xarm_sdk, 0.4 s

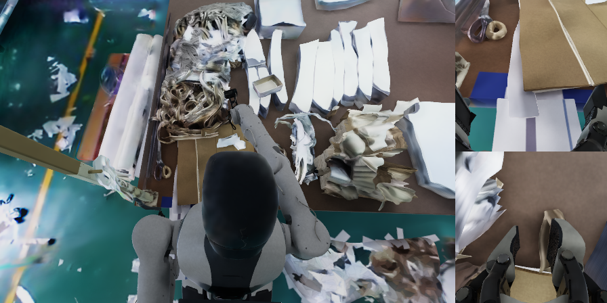R 679 -8 21, 57 13 -81, 30 -95 6, 32. L 99 264 71, 99 0 -17, 0 -100 1, 121. Camera 22 9 1166, 33 2 -94, 3 -100 -1
right.set_servo_cartesian([678.8, -7.7, 20.9, 175.9, -35.9, 20.2])
right.set_gripper_position(224)
left.set_servo_cartesian([99.0, 264.4, 71.0, 178.0, -80.3, 2.2])
left.set_gripper_position(850)

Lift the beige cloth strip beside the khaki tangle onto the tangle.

right.set_servo_cartesian([677.0, -0.7, 23.6, 175.2, -35.6, 21.5])
right.set_gripper_position(194)
left.set_servo_cartesian([99.0, 264.4, 71.0, 177.9, -80.3, 2.3])
